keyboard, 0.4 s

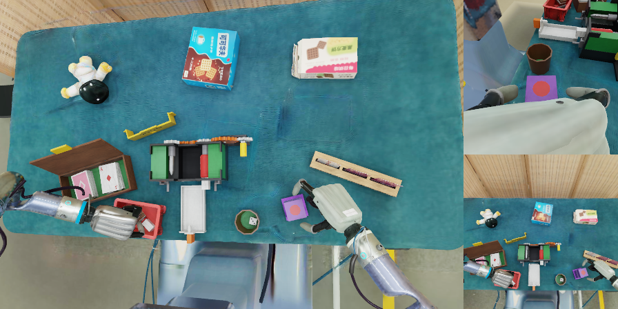R 22 779 -55, -79 57 -21, -24 1 97, 66, tips -9 89 128, -19 149 140, -25 92 89, -46 87 89, -60 89 72. L -452 838 -93, -18 97 -17, 84 6 -55, 30, tips 25 94 113, 48 130 133, 43 85 81, 56 87 66, 71 88 55. Camera 906, -19 98 10, 98 19 0

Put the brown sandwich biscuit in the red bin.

R> x2 L> f11 x17
